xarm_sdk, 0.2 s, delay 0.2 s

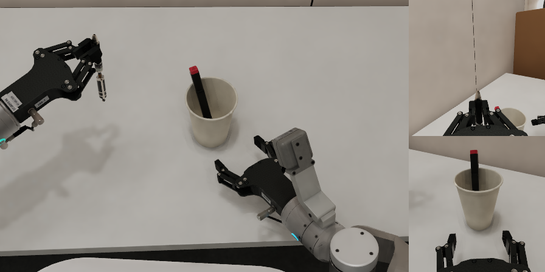R 497 -33 58, 75 59 -29, 62 -79 0, 72. L 543 185 248, 71 -70 10, -70 -71 0, 10. Camera 55 -6 855, 51 4 -86, 7 -100 0
right.set_servo_cartesian([496.7, -33.4, 58.3, 179.4, -73.0, 38.7])
right.set_gripper_position(843)
left.set_servo_cartesian([543.3, 184.7, 248.4, 0.7, -84.0, 134.5])
left.set_gripper_position(122)

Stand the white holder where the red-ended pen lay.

right.set_servo_cartesian([498.3, -31.3, 52.9, 179.7, -72.8, 38.5])
right.set_gripper_position(850)
left.set_servo_cartesian([543.2, 184.6, 248.3, 0.7, -84.0, 134.5])
left.set_gripper_position(0)
